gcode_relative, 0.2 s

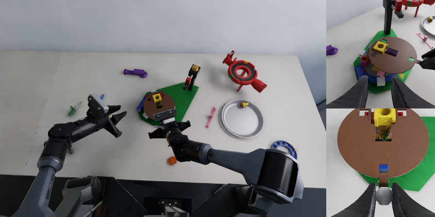R 262 29 126, 63 24 -74, 35 -94 0, 18. L 261 196 231, 63 -59 -51, -69 -72 -2, 27. Camera -17 24 871, 42 2 -91, 5 -100 0

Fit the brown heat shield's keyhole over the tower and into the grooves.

T1 G91 G1 X1.2 Y-0.9 Z0.6 A0.1 B0.0 C-0.3 S4.6
T2 G91 G1 X0.0 Y0.0 Z0.0 A0.0 B0.0 C0.0 S26.8
